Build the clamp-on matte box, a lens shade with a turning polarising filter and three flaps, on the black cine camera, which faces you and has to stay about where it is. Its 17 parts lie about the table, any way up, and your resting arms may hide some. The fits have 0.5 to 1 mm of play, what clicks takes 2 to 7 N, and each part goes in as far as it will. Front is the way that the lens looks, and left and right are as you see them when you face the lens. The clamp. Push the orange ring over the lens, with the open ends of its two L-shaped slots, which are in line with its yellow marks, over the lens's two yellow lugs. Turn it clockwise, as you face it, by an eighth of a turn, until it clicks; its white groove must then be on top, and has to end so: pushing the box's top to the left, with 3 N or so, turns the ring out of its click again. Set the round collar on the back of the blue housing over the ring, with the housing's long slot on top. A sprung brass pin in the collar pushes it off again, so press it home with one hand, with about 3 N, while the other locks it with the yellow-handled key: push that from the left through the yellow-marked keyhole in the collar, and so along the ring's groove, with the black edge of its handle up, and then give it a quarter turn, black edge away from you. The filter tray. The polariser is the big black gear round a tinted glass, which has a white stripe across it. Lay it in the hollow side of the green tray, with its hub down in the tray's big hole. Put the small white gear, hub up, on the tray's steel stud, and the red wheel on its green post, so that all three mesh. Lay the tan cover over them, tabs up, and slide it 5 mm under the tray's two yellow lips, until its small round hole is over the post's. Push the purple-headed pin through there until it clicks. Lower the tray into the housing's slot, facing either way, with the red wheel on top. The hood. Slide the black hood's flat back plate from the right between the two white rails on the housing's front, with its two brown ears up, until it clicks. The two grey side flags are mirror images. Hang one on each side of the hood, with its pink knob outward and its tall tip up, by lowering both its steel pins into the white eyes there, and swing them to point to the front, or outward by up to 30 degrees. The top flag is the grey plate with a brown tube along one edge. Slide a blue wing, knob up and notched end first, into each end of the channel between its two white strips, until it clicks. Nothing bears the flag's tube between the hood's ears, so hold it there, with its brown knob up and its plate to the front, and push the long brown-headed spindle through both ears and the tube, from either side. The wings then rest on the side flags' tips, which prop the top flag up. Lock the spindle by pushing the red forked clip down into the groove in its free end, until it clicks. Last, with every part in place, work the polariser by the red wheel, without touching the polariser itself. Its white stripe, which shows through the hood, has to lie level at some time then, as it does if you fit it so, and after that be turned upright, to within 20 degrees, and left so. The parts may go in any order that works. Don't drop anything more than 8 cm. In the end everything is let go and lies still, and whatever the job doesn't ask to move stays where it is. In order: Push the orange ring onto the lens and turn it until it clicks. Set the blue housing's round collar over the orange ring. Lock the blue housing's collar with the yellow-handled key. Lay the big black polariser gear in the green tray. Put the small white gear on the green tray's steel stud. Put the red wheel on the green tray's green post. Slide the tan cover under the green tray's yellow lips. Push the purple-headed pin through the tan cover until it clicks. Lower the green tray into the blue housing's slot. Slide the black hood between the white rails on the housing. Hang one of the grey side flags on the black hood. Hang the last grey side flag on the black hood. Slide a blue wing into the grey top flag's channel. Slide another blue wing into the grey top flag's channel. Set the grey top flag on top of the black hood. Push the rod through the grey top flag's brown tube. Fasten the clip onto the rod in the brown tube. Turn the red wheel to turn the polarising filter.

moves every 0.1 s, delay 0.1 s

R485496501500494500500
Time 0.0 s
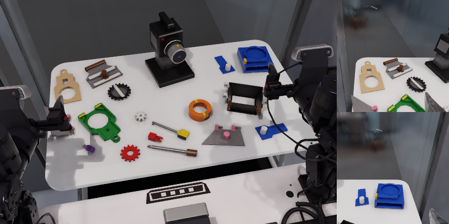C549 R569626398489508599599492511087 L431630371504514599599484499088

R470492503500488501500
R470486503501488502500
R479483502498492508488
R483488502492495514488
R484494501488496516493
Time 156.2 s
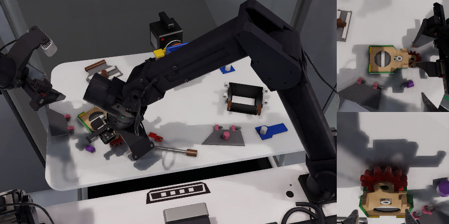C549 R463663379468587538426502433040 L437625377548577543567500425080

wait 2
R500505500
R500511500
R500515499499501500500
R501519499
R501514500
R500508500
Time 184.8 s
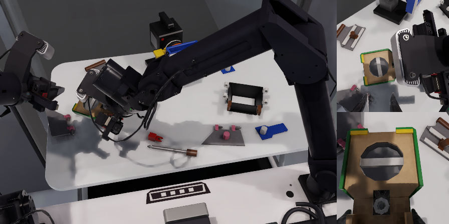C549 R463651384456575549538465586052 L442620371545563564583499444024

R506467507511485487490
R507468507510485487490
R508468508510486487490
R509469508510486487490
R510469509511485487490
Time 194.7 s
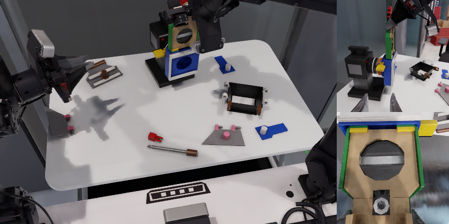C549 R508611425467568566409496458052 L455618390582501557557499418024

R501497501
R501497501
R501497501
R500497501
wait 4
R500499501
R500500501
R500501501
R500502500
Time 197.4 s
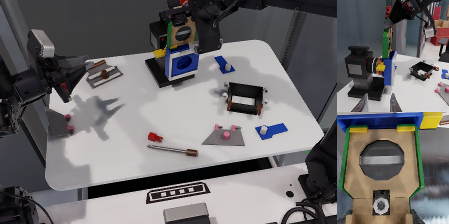C549 R508611426466563570409496460052 L455618390582501557557499418024

R500500500
R500503499
R500503500
R500504500
R501500496497499498490
R502496493494498496490
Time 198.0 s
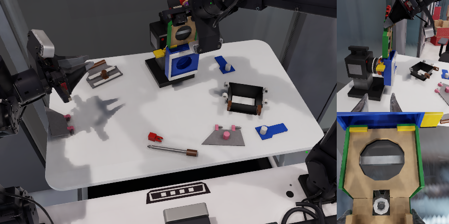C549 R508610426466563570409496460052 L455618390582501557557499418024

R501497495495498497490
R501502497497499498490
R501506498
R500504499
R500503499
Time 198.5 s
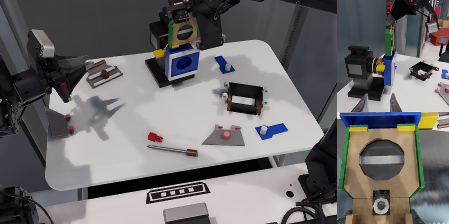C549 R508609425467566567409497459052 L455618390582501557557499418024

R500503499
R500503499
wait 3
R500501499501500500490
R501501499503500500490
R500500500503500501490
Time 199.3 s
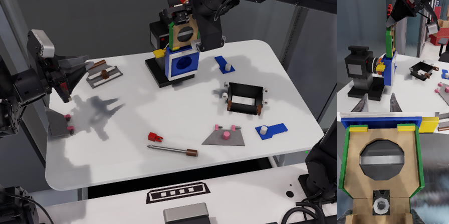C549 R508610424468567567409497459052 L455618390582501557557499418024

R500498501503500501490
R500498501
R501497501
R501497501
R501497501
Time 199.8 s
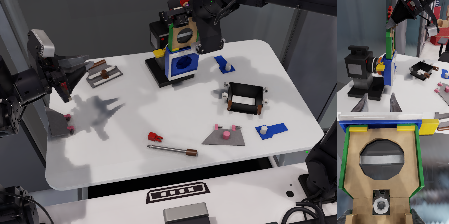C549 R508611424467566568409497458052 L455618390582501557557499418024

R501497501
R501497501
R501497501
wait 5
R500500500500501500490
R500501500
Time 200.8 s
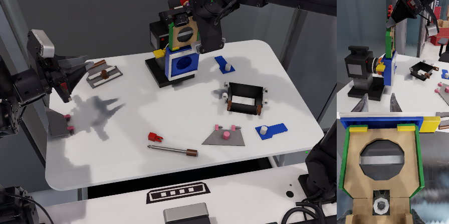C549 R508610425467565568409498459052 L455618390582501557557499418024

R500502500
R499503499
R498503499
R498503500
R498503501
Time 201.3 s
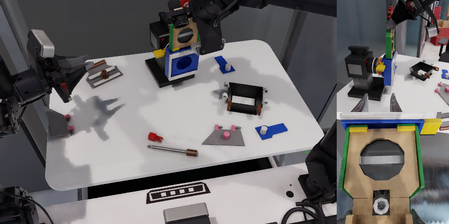C549 R508611424468565569409498459052 L455618390582501557557499418024

R499503502
R500504503
R502505502
R502506500
R501507499
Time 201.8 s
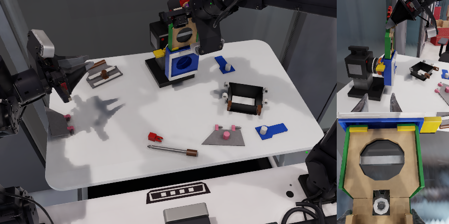C549 R508611425467564569409498459052 L455618390582501557557499418024

R500507499
R500510499
R500512499
R500515499
R500500500500500500490
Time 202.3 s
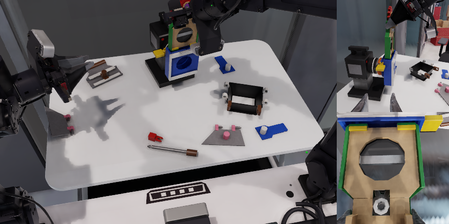C549 R508611425467562571409497459052 L455618390582501557557499418024

R500500500500500500490
hold
hold
R499497500499500500490
R499494499498500499490
R500493499497500499490
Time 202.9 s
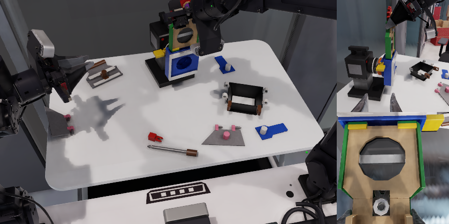C549 R508610425467562571409498459052 L455618390582501557557499418024

R501496498496500498490
R500500498497500499490
R499502498
R499503499
R500503499
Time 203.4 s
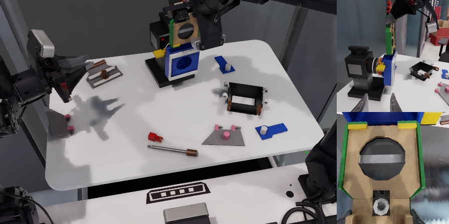C549 R509608425468564570409498460052 L455618390582501557557499418024

R499503499
R499503499
R500502499
R500502500
hold
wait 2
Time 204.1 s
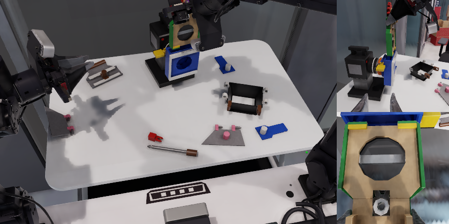C549 R508608425468565569409498459052 L455618390582501557557499418024

hold
R499500499503499500490
R498500499506498500490
R498501500506498500490
R499500502504499501490
R500498502
R501497501
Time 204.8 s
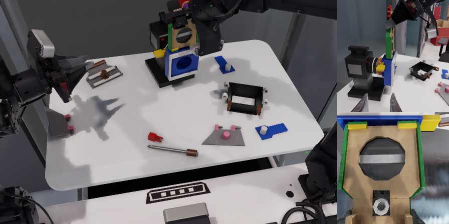C549 R508611424466562570409499458052 L455618390582501557557499418024

R501497500
R500497500
R500497500
R500497501
R501498501
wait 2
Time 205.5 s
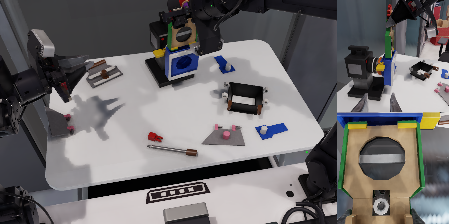C549 R508610424465561571410499457052 L455618390582501557557499418024

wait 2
R501500500501501500490
R503500500502502500490
R502501500
R501501500
R499502500
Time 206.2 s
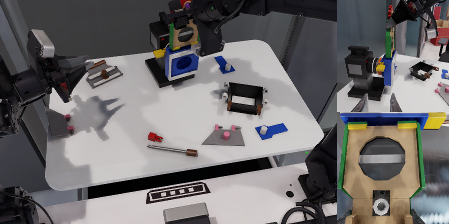C549 R509610425467560573409500459052 L455618390582501557557499418024

R498502499
R498502500
R498503502
R500504502
R502505501
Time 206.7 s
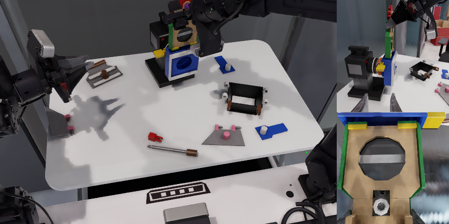C549 R508610425466559573409499459052 L455618390582501557557499418024

R502506499
R502506498
R501507498
R499507499
R500510499
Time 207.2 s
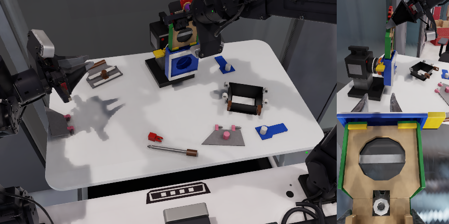C549 R508611425466558574409499459052 L455618390582501557557499418024

R501512499
R500515499498500498490
R501518498497500498490
R500500500500500500490
R500500500500500500490
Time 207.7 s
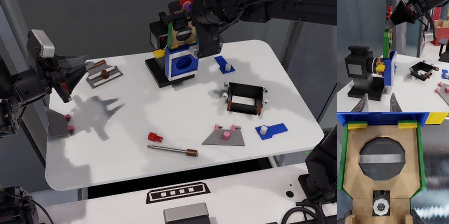C549 R508611426465556576409498459052 L455618390582501557557499418024

R500502500
R500502500
R500500498498499499490
R500497497497499498490
R500496496496499498490
R499496495495499498490
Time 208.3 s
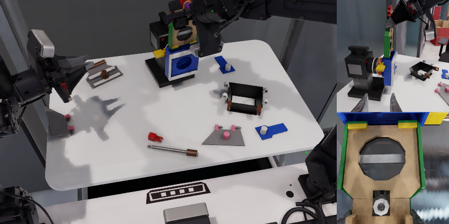C549 R508610425466557575409499459052 L455618390582501557557499418024

R499499496496499498490
R499502498497499499490
R499504499
R498503499
R499502499
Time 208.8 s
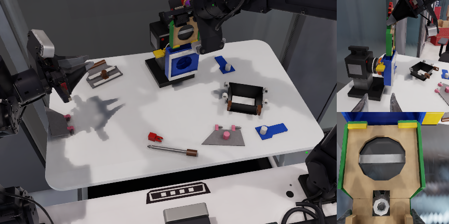C549 R509608424466560573409499458052 L455618390582501557557499418024

R499502499
R499502499
hold
hold
hold
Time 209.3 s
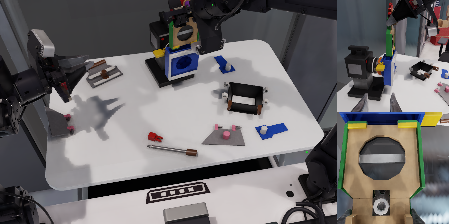C549 R508609424466561572409499458052 L455618390582501557557499418024

hold
R500500501501500501490
R500500502501501501490
R499502502
R500504502
R501504501
R501502501
hold
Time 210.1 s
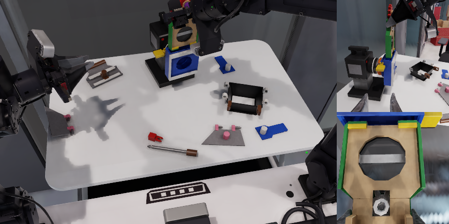C549 R508610424466560572409498458052 L455618390582501557557499418024

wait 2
R500502501
R501503501
R501503501
R500502501
R500502500
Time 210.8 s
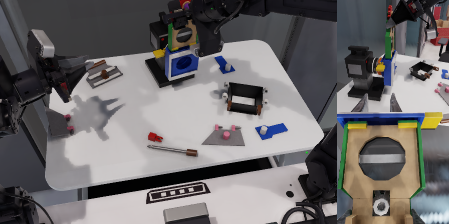C549 R508610425466560572409498458052 L455618390582501557557499418024

R500503501
R500503502
R501503503
R502503502
R502504500
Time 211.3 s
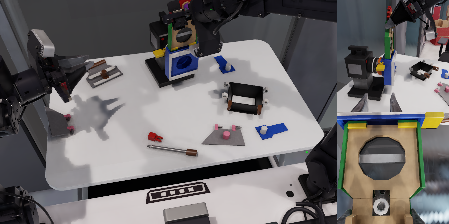C549 R508611425466560573409498459052 L455618390582501557557499418024

R503505499
R502506498
R500507498
R500510499
R501512499
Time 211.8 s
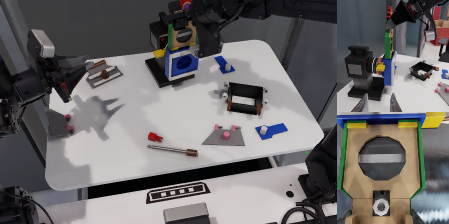C549 R508611425465558574409498459052 L455618390582501557557499418024

R501515499
R500517498498500498490
R500511498
R501509499
R501510499
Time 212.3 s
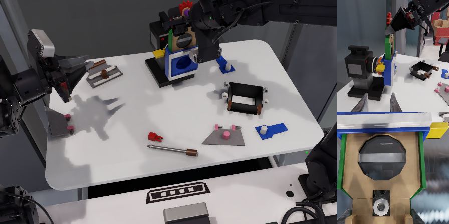C549 R508615425466559573409498459052 L455618390582501557557499418024

R500510499
R500510499
R501510499
R501510499
R501510499
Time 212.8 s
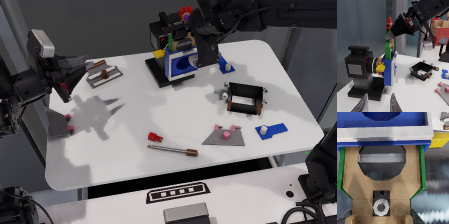C549 R508619425466559574409498460052 L455618390582501557557499418024

R500511499
R500510499
R501510499
R501510499
R500509499
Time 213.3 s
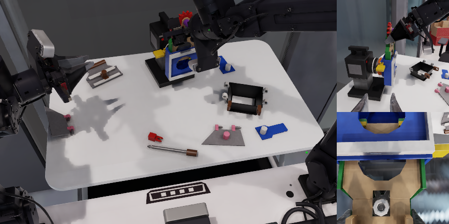C549 R508622425466559574409498460052 L455618390582501557557499418024

R500510499
R501510499
R501510499
R500510499
R500510499
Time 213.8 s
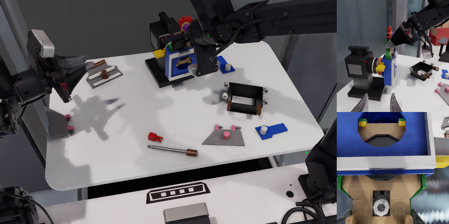C549 R508625425466559574409498460052 L455618390582501557557499418024

R500509500
R501509500
R501509499
R500509499
R500509499
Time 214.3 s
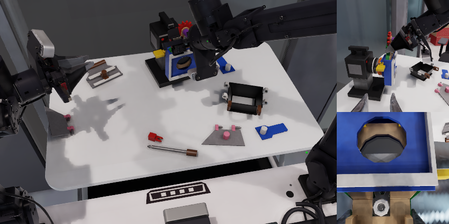C549 R508629425466559573409498460052 L455618390582501557557499418024

R500510500
R500509500
R500507499
R500505500
R501505500
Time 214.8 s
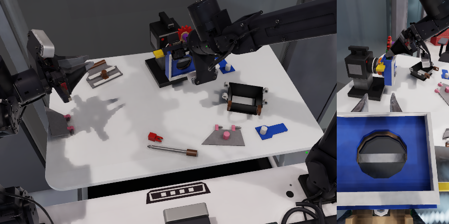C549 R508632425467559573409498460052 L455618390582501557557499418024

R501505500
R500504499
R500504499
R500504499
R500504499
R500504499
R500504499
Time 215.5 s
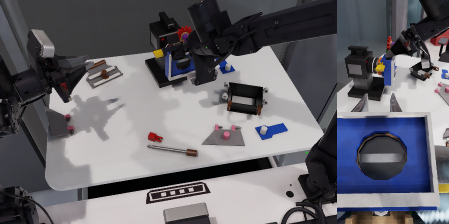C549 R508632425466559574408498460052 L455618390582501557557499418024

R500500500500500500490
hold
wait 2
R500501500500500500516
R500501500500500500516
R500500500500500500512
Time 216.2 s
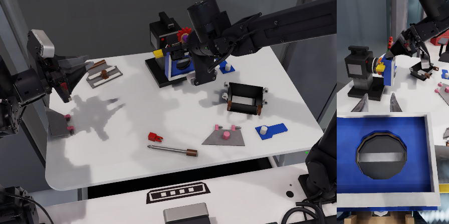C549 R508633425466558574408498460060 L455618390582501557557499418024

hold
hold
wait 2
R508490487498498500500
R515481474496497499500
R524480475493498499460
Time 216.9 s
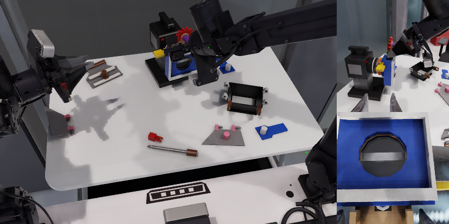C549 R509630423466559573409498459067 L455618390582501557557499418024

R531488481490501499460
R534493484488502498463
R522494489491501499482
R523500490492503500493
R531505489490505501500
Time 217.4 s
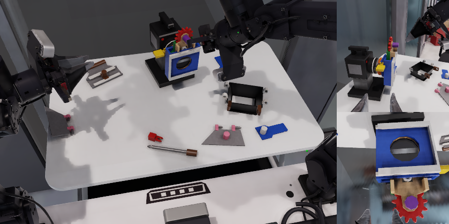C549 R522623415467568565408493461018 L455618390582501557557499418024

R537506488489506501500
R526506490491504500500
R525509490491505501500
R530510489490507502500
R536511488489509502500
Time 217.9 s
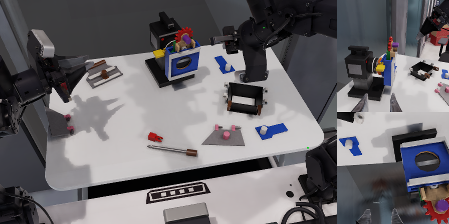C549 R537625412472576559405487471017 L455618390582501557557499418024

R523509490492506501500
R521512490492506502500
R527515490491509504500
R530517489490510504500
R527521490490510505500
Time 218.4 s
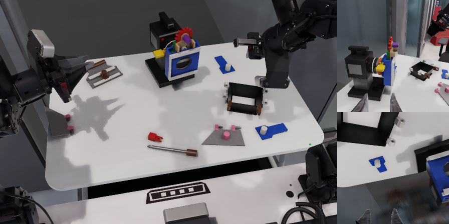C549 R551630408477582552403481487017 L455618390582501557557499418024

R524526490490510506500
R522526491490510505500
R517527494491508506500
R513530496492508507500
R510529496493507507500
